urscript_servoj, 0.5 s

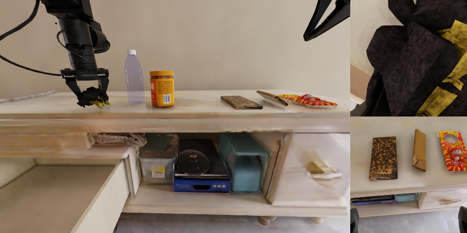R joints -14 56 64 -44 -8 -6, 296 -269 167, 81 -6 -59, -7 -100 0, 97. L joints 4 120 117 -83 -1 -34, 416 247 32, 7 3 -100, 61 -79 2, 47. Camera 54 -6 105, 95 3 -32, 3 -100 -2
servoj([-0.2428, 0.9771, 1.1168, -0.7748, -0.1363, -0.1028]) # right
rq_move(4) # right
servoj([0.0614, 2.0923, 2.0468, -1.4530, -0.0221, -0.6004]) # left
rq_move(133) # left

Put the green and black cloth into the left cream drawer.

rq_move(2) # right
servoj([0.0774, 1.9320, 1.9705, -1.3872, 0.0362, -0.9583]) # left
rq_move(244) # left
